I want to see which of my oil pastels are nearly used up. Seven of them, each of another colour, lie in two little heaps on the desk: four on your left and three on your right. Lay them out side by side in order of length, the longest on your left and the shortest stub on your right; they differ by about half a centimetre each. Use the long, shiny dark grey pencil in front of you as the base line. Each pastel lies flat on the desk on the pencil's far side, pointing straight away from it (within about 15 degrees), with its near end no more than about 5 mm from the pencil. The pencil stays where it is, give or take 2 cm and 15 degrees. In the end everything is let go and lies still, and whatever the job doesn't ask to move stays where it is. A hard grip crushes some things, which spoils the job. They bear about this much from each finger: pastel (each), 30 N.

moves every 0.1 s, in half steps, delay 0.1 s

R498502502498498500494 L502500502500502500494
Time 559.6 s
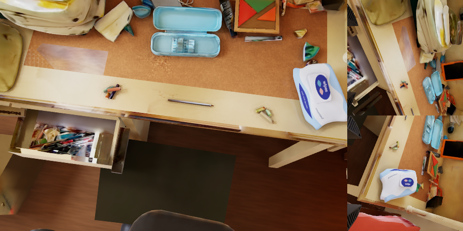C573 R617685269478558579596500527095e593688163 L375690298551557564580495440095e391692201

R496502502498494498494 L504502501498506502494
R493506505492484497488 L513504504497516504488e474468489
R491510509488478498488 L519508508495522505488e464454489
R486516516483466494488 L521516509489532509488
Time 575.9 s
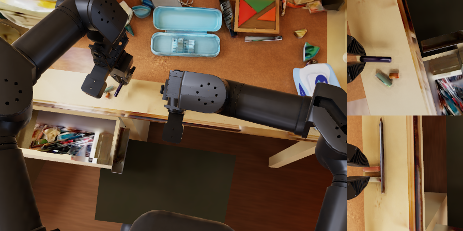C573 R509726335508594533402500522015e579644279 L465728347501600500408501539009e429636296

R625488482481556509500 L615502513500474502500e594512508
R637498480481560511500 L611510514502474504500
R635500480481558512500 L610516512500472502500
R632504479484558514500 L579516506500480502500
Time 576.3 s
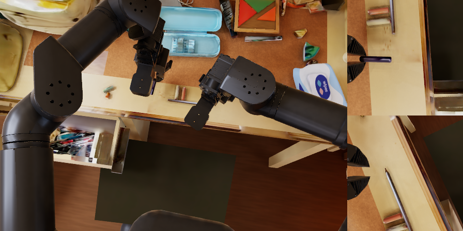C573 R536724332511598516419500559015e596645271 L489728349501600500402501520009e446639297

R633506483486560516500 L551512505502488500500
R618510481488554516500 L519504506500494500500
R605508486490546515500 L508500501e508516499
R569506491495530511500 Le494510501
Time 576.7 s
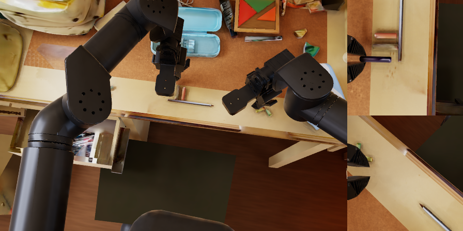C573 R564726327502600501452500588015e611646259 L498730350499600500401499513009e456644296

R542504499499520506500 L506498497
R512502498499508504500
R504502501
hold
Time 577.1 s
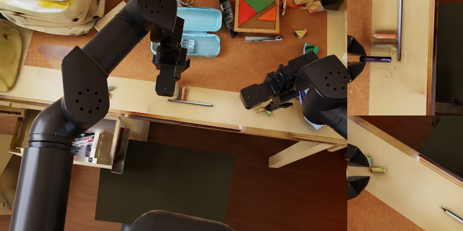C573 R570726327500600500460500591015e615647255 L499730350500600500401500513009e456645296

hold
hold
hold
hold
R494508497500502500506 L500506500
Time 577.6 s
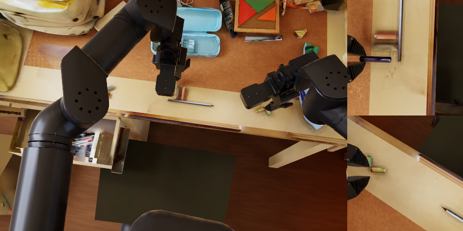C573 R570726327500600500460500592015e615647255 L499730350501600500401501513009e456645296

R489514493500502500506 L500512500
R486526488500502500500 L502520500
R487534490500504500500 L501522496
R493534491 L501518492e484508502
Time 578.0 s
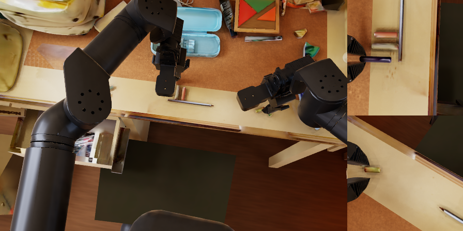C573 R568730326499600500462499592020e614648255 L499732350501600500401501513009e456647296

R498530496 L499514492
R502520500 L503508492
R502512500 L501506494
R502504500
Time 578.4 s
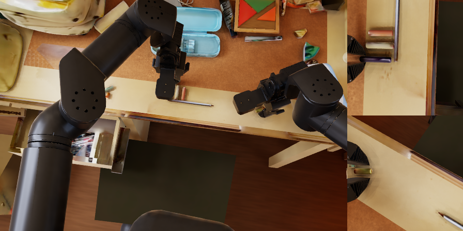C573 R567735326499600500462500593020e613650256 L498735349500600500401500513009e454648296

hold
hold
hold
R502502500500500498494 L502500500500498500507
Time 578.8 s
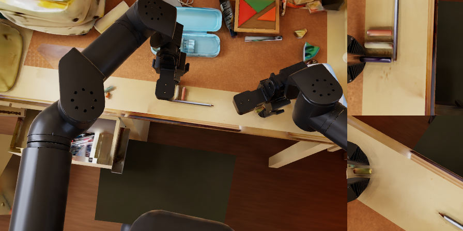C573 R567735326499600500462500593020e613651256 L498735349500600500401500513009e454648296

R500502500500500498494 L502500500500498500507
R500500500500500500490 L502500500500500500505
R502500500500500500492 L500500500
R500500500500500500495
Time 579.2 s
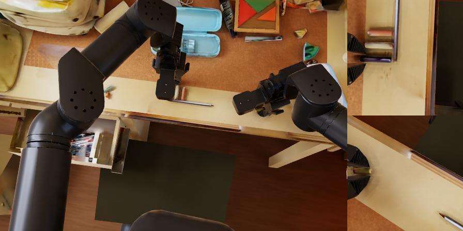C573 R567735326500600500462500593012e613651256 L498735349500600500401500512014e454648296

hold
hold
hold
R500492500 L500492500
R500486500 L500484500
